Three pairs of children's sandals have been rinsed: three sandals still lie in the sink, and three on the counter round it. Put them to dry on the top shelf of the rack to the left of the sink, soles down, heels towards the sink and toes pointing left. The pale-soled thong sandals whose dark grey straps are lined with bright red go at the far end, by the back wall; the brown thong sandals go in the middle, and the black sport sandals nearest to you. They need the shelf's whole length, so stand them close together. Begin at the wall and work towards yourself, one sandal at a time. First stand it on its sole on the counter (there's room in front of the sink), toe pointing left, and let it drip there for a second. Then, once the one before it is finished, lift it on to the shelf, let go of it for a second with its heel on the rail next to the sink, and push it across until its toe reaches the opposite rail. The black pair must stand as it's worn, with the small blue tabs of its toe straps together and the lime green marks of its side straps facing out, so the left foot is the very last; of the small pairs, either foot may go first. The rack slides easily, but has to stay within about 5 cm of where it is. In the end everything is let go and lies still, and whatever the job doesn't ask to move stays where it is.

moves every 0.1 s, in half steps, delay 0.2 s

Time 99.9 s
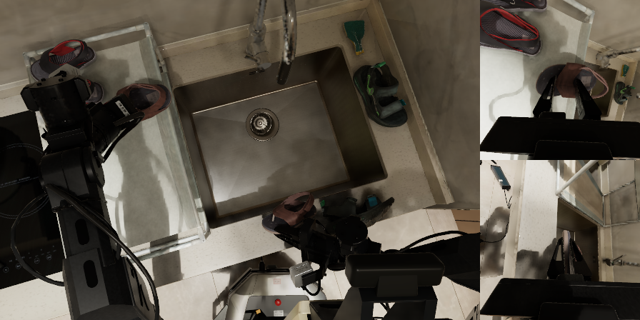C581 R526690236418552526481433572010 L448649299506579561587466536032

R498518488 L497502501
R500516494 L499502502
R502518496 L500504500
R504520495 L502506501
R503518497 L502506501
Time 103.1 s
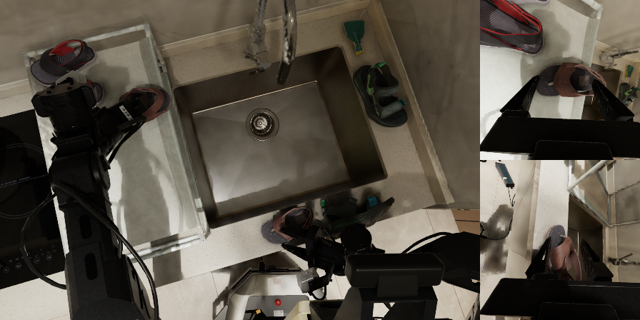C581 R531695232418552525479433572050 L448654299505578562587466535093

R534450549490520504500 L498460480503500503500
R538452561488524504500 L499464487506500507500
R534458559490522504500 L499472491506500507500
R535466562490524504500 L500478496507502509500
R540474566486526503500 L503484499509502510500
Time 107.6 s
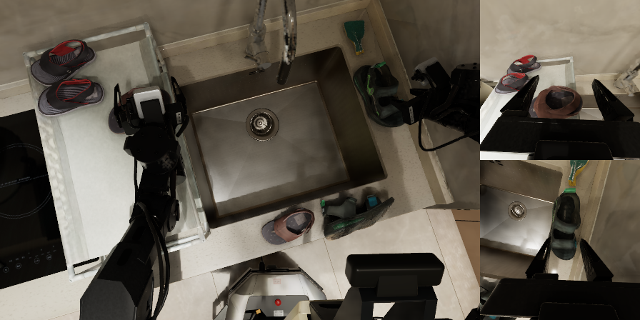C581 R603682316479582553590495544050 L459645309471522593595516526093

L490516498501500503500
L479532494
L460532488
L446520484
L441506485
L447500487
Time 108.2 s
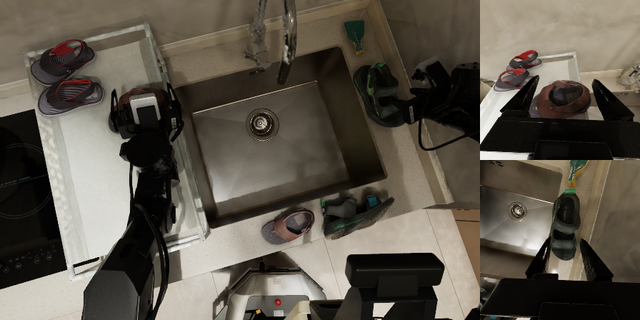C581 R603682316478582553590495544050 L455650308472523593595518524093

L453502487
L471500492
L476498495
L476498495
L475500492
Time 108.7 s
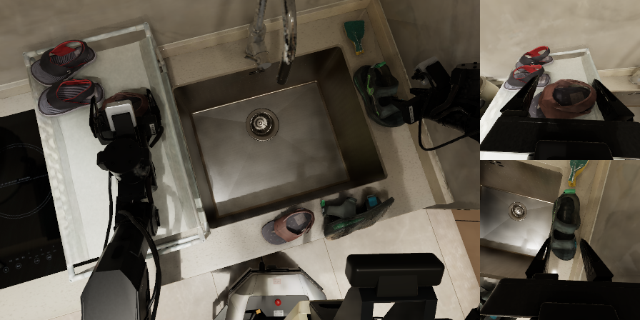C581 R603682316478582553590495544050 L446651305472522593595518525093

L479500494
L481500494
L481500494
L481502494
L484500496
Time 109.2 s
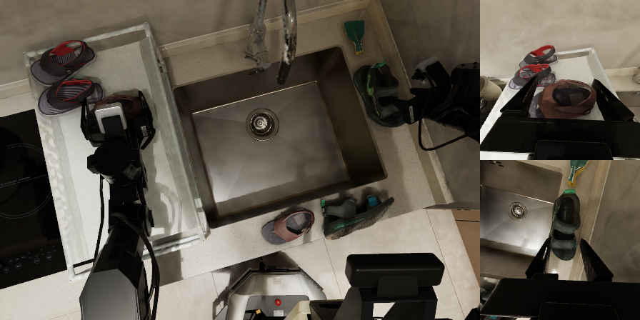C581 R603682316478582553590495544050 L441652304472522593595518525093

L490500498
L494498498
L496498498
L496498498
L496498498
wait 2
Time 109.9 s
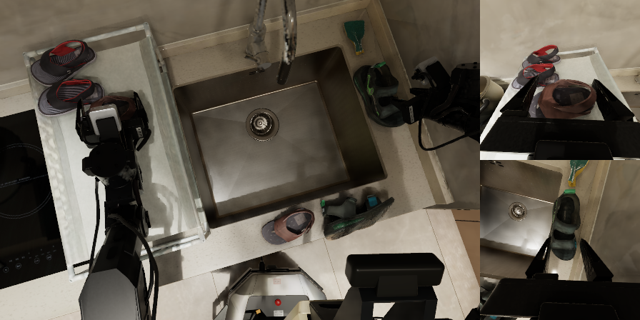C581 R603682316478582553590495544050 L439652304471522593595518525093

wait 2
L480500496
L462500493
L448502490
L453502489
L461504490
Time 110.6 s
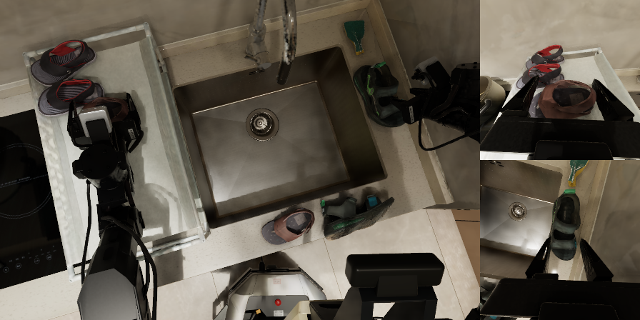C581 R603682316478582553590495544050 L435651303472522593595517525093

L476504495
L480504496
L483504495
L481504494
L481504494
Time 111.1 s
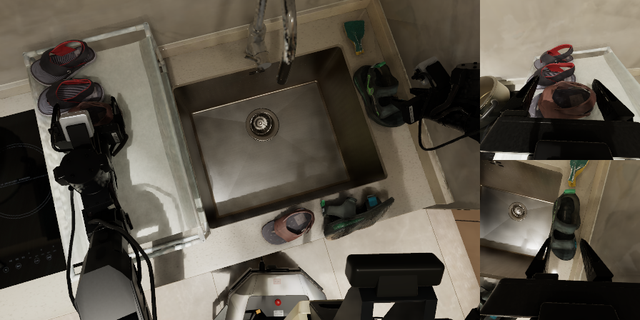C581 R603682316478582553590495544050 L428651301472521594595517525093

L483504495
L483504495
L484504496
L488504497
L494504500
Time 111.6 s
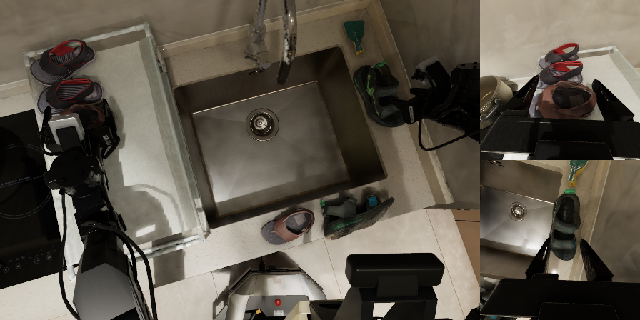C581 R603682316478582553590495544050 L425651300472521593595517525093

hold
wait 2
L512492503
L526482504
L543466500499502497500
L553446498
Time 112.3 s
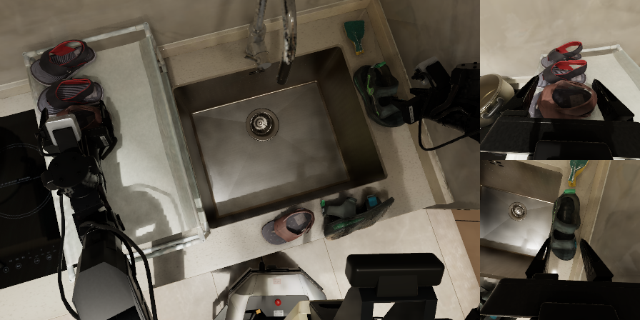C581 R603682316478582553590495544050 L424652300470523592595517527093

L565446490502504496500
L578460484499504491500
L575470485497506490500
L574476483496506490500
L577484480494506489500
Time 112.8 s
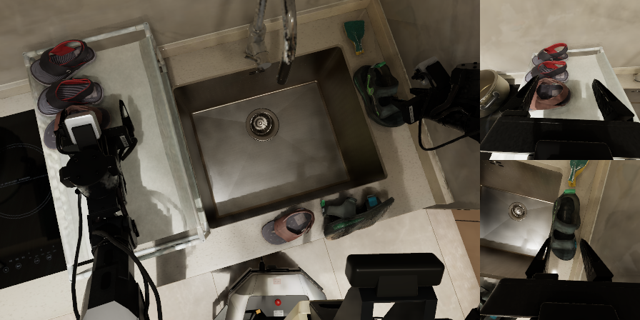C581 R603682316478582553590495544050 L436647298471529591596514526093

L583486478495508487500
L555484486497506490500
L554488485497506490500
L563494478495504487500
L577498475491508485500
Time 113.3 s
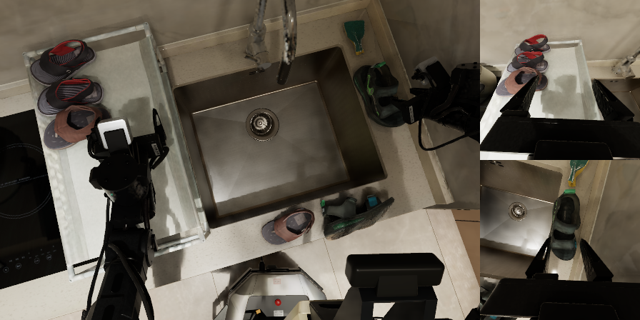C581 R603682316478582553590495544050 L451646293476537590597507523093

L578498474491508485500
L578498474492508484500
L573498474492510484500
L572500473491508485500
L572504471491508485500
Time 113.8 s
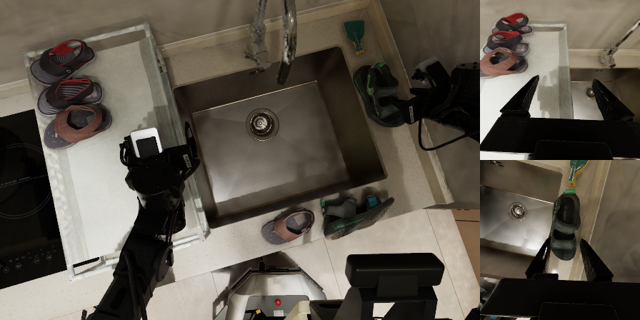C581 R603682316478582553590495544050 L468649287484548586598498520093

L575506470492510484500
L572510467489508485500
L571514464488508487500
L573516465488508487500
L548510478493506491500
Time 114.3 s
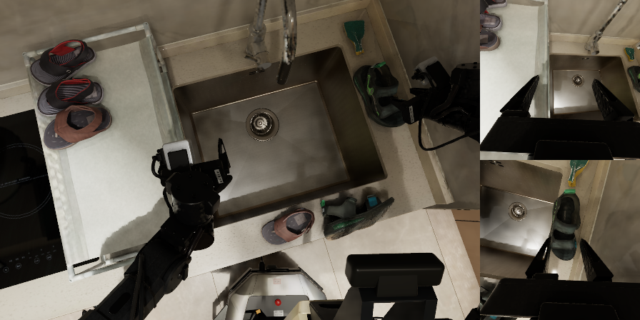C581 R603682316478582553590495544050 L484651279493558582598488517093

L544516477492506493500
L550522467489502489500
L562530459486506488500
L544522473492508494500
L536526469491506496500
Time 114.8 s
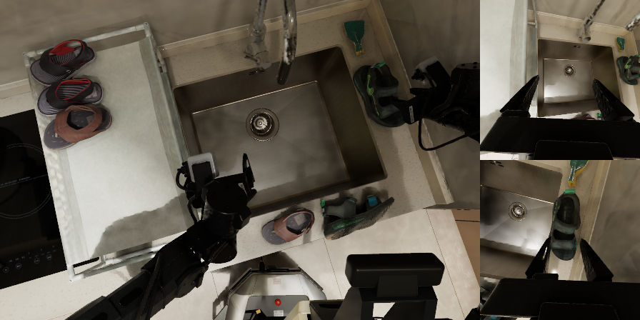C581 R603682316478582553590495544050 L496656272501564577596479517093

L542532461488502493500
L552540452484504491500
L534528469489504495500
L531528467491504496500
L536534459489502491500
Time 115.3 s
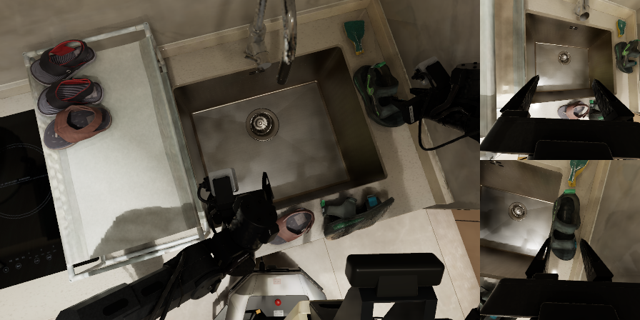C581 R603682316478582553590495544050 L506663264506571570595474518093

L543542448486504492500
L530530465490504498500
L530530465490504498500
L533536455488500493500
L540546445484502491500
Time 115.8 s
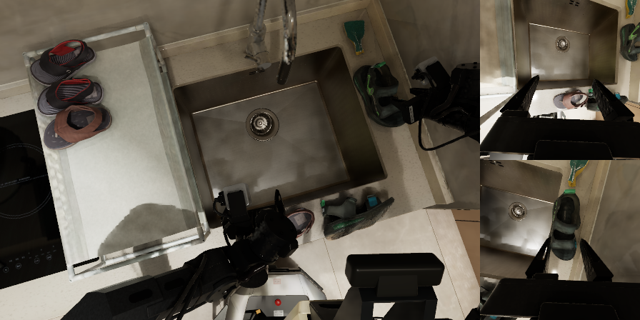C581 R603682316478582553590495544050 L513671255510577563593470521093

L526530463488504497500
L526528463490504498500
L532534455488500493500
L535540447485502494500
L527530461490502498500
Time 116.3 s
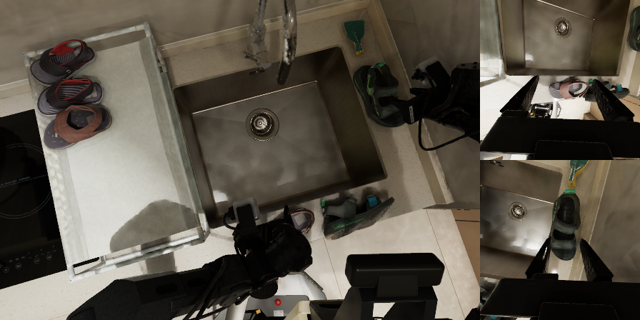C581 R603682316478582553590495544050 L519679245514582555591467526093

L521524470492502499500
L521522470491502496500
L518520471493502497500
L516516476494502498500
L515512480494502498500
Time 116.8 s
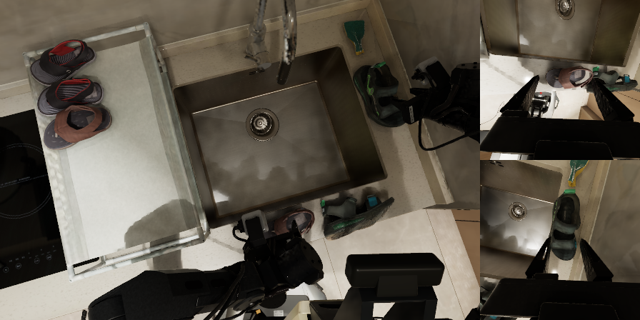C581 R603682316478582553590495544050 L524685237516586548589466530093

L511510483
L511508485496500498500
L511508485
L511508485497502497500
L510508487
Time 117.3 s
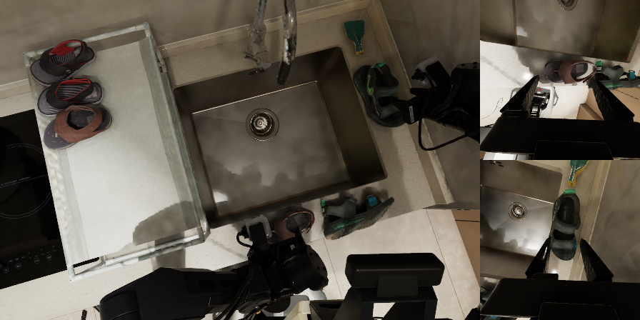C581 R603682316478582553590495544050 L527688233517588545588466532093

L506504492
L504500495
L503498497
L503498497
L503498499
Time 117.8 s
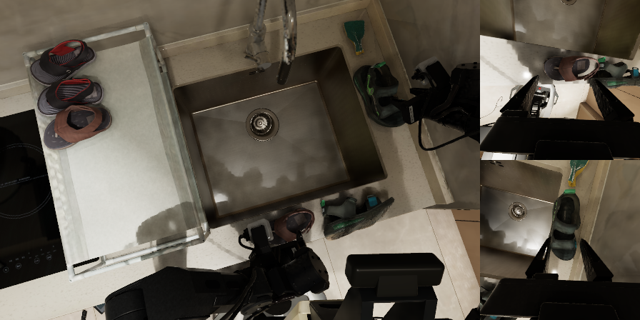C581 R603682316478582553590495544050 L528690232518588544589466532093

hold
hold
R500500500500500500540 L500498500498500499460
R500500500500500500540 L500498500498500499460
R500500500500500500529 L500498500500500500472
R500500500500500500511 L500500500500500500490
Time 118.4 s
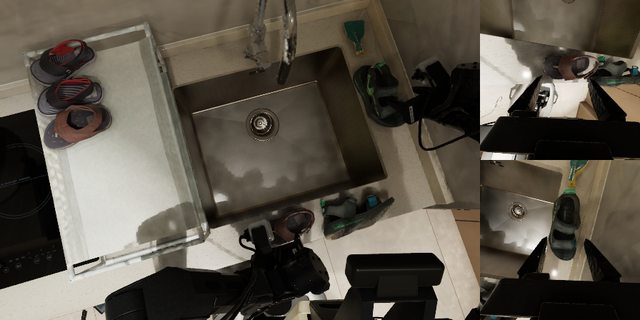C581 R603682316478582553590495544074 L528690231519588543588466531069

R497518512502500501500 L503512503498494499500
R496538526504500500500 L505522509496488498500
R493554532 L506532511496490498500
R492554529 L505534513498492499500
R492544525502500501500 L504532512497494501500
